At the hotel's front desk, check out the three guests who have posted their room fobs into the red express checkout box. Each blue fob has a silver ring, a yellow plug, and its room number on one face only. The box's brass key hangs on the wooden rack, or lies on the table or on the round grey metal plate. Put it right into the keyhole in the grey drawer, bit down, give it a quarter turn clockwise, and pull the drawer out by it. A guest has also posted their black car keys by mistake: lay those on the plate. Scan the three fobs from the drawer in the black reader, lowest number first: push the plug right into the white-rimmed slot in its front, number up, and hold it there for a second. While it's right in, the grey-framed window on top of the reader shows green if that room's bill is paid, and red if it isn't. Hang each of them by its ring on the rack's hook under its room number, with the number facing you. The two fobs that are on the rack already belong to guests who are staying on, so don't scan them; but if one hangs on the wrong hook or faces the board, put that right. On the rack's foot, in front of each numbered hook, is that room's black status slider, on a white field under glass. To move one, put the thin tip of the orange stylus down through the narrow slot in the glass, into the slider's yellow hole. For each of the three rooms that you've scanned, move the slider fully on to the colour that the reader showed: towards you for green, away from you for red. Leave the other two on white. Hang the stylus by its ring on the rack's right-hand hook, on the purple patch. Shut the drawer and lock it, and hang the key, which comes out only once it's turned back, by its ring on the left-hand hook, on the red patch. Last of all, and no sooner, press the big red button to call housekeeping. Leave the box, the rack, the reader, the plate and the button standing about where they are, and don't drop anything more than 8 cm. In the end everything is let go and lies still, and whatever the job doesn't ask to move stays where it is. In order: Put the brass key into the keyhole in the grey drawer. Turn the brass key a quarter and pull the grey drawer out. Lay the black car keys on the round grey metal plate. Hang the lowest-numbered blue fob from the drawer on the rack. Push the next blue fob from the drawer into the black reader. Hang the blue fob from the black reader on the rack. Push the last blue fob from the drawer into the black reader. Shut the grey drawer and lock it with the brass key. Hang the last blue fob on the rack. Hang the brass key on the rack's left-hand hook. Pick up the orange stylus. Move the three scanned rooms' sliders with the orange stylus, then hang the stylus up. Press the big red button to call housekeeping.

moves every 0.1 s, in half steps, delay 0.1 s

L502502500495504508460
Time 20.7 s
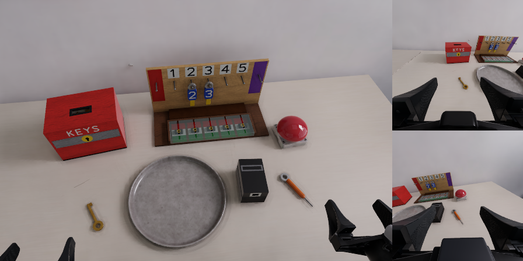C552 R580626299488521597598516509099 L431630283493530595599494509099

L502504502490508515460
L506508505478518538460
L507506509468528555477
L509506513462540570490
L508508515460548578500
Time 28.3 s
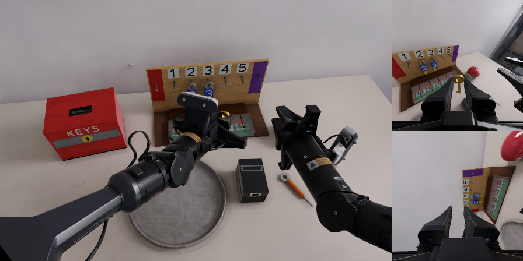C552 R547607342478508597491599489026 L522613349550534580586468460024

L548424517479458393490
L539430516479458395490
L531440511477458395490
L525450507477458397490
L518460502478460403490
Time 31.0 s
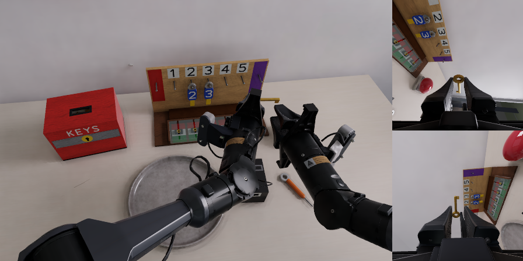C552 R545607344478507597493599491026 L532606352528513595508401511024

R483494548507502495500
R491496547
R498498534
R502500522
R503502512
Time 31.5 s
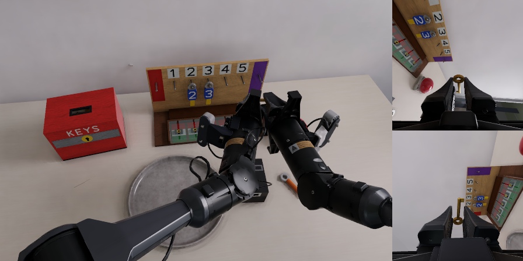C552 R541606352478505597496600494026 L531607352528513595508401511024

R505502507
R506502505
R506500503
R506500503
R506500503
R506502503
R504502500
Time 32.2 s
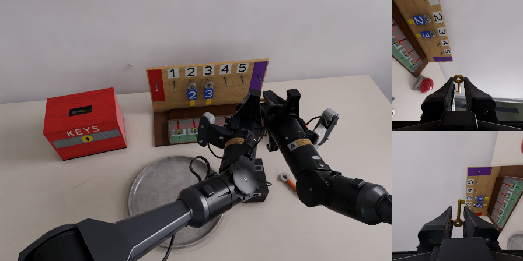C552 R542606353478504597495600494026 L531607352528513595508401511024

hold
hold
R500502500498500500475
R500502500498500500475
R500502500498500500490
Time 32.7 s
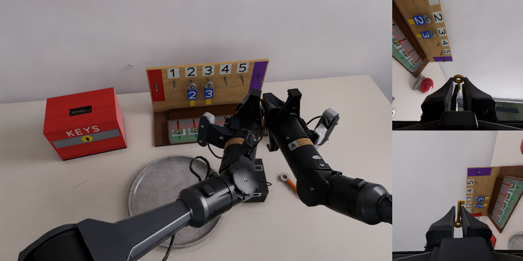C552 R542606353478505597495600494006 L531606352528513595507401511024

R502500500500500500495
R502498500500500500495
R502500500500500500495
R500500500
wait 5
L502500500500500500522
L502500500500500500522
L502500500500500500517
hold
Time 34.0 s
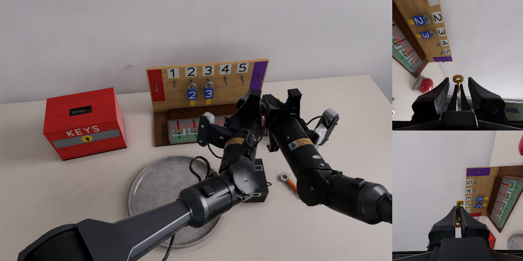C552 R542607353478506597495600493006 L531606352528513595508401511044

hold
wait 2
L500500500
L498502498
L494500481
L489500467
